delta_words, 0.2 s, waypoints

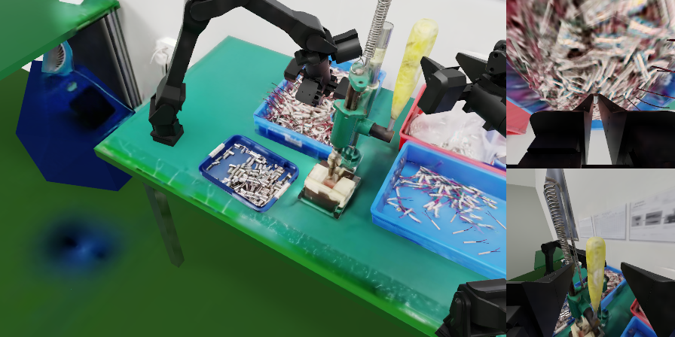R 300 360 524, -37 2 93, 92 15 37, 70. L 188 687 853, 24 90 37, -83 -2 56, 5. Camera 752, 0 76 65, 100 0 0

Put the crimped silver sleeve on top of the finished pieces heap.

R tipaway 0 close 1 L right 0 tipaway 0 open 19
